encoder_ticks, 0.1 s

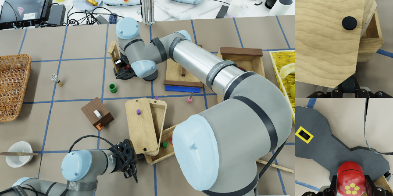R joints 115 -41 66 -130 -90 -183, 701 102 53, 20 11 -97, -47 88 0, 45. L joints -101 -98 -157 -1 67 57, 271 79 21, 15 -43 -89, -95 -33 0, 18. Camera 174 -3 817, 41 3 -91, -3 -100 -4
3354,1586,2802,572,1027,-39,45,901,935,267,2037,2806,2699,18

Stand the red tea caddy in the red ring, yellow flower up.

3354,1577,2798,584,1027,-39,5,901,935,267,2037,2806,2699,0
